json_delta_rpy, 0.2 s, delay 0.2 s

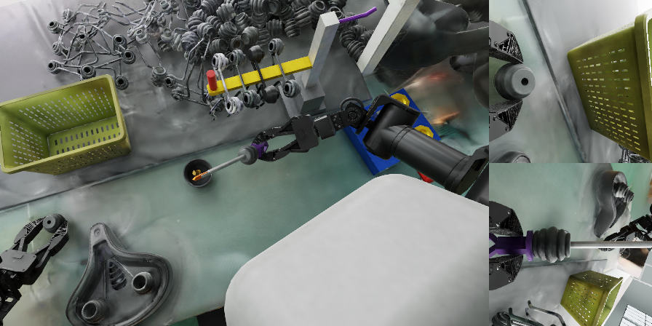R 408 -54 82, 7 91 -41, 94 8 33, 23. L 392 499 35, 72 -39 -57, -47 -88 1, 50. Camera 152 58 894, 27 -9 -96, -30 -95 0

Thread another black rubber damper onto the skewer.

{"right": {"grip": 0.00}, "left": {"position": {"x": -6.4, "y": -29.7, "z": 32.7}, "rotation": {"roll": -2.7, "pitch": -2.4, "yaw": -2.0}, "grip": 0.09}}
